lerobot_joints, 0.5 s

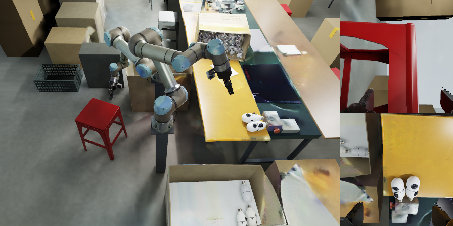R joints 45 -127 111 -94 -72 -42, 368 -311 426, 46 -1 -89, -1 100 -1, 87. L joints 222 -9 87 -80 -43 -88, -461 262 -242, -9 -100 -1, 1 -1 100, 88. Camera -67 -1209 1304, 8 63 -77, 100 -6 5
{"right_j1.pos": 44.5, "right_j2.pos": -127.3, "right_j3.pos": 110.9, "right_j4.pos": -94.5, "right_j5.pos": -71.6, "right_j6.pos": -41.8, "right_grip.pos": 100, "left_j1.pos": 222.3, "left_j2.pos": -8.7, "left_j3.pos": 87.1, "left_j4.pos": -80.4, "left_j5.pos": -42.6, "left_j6.pos": -88.3, "left_grip.pos": 100}

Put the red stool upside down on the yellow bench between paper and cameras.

{"right_j1.pos": 44.5, "right_j2.pos": -127.3, "right_j3.pos": 110.9, "right_j4.pos": -94.5, "right_j5.pos": -71.6, "right_j6.pos": -41.8, "right_grip.pos": 100, "left_j1.pos": 228.6, "left_j2.pos": -10.1, "left_j3.pos": 88.3, "left_j4.pos": -83.5, "left_j5.pos": -39.8, "left_j6.pos": -85.4, "left_grip.pos": 100}
